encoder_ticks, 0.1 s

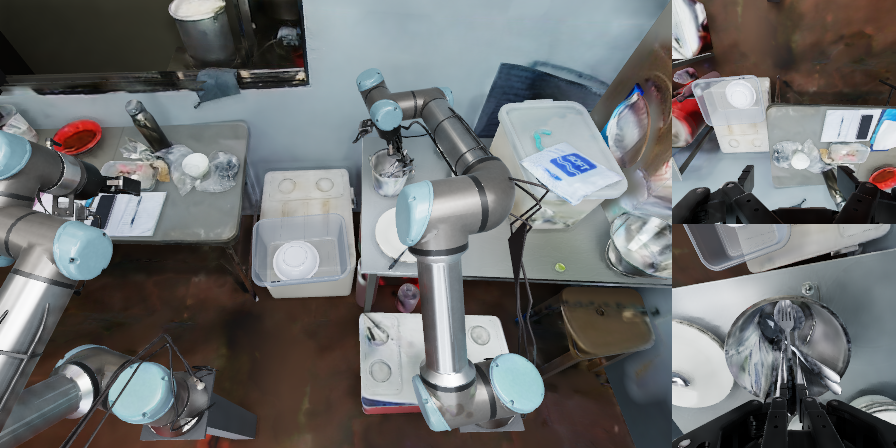R joints 99 -47 57 -91 -112 114, 720 -248 152, -9 -40 -91, 97 -23 0, 13. L joints 72 -125 112 -104 -81 -15, 382 461 424, 48 2 -88, 1 100 3, 88. Camera -133 -27 1054, 55 0 -84, -2 -100 -2
3176,1518,2694,1018,775,3348,13,2871,622,3320,870,1130,1880,88

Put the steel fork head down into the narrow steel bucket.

3140,1473,2776,933,840,3296,34,2871,622,3320,870,1130,1880,88
